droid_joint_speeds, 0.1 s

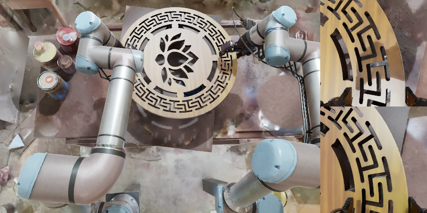R joints 78 -67 78 -97 -71 168, 664 -223 232, 0 33 -94, -1 -94 -33, 88. L joints 81 -66 78 -105 -109 -9, 667 243 225, -1 -33 -95, -1 95 -33, 88. Camera 214 160 1171, 24 -6 -97, -7 -100 4

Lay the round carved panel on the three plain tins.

[0.04, 0.02, -0.01, -0.03, 0.00, 0.05, 0.00, 0.04, 0.02, -0.03, 0.02, 0.00, 0.05, 0.00]
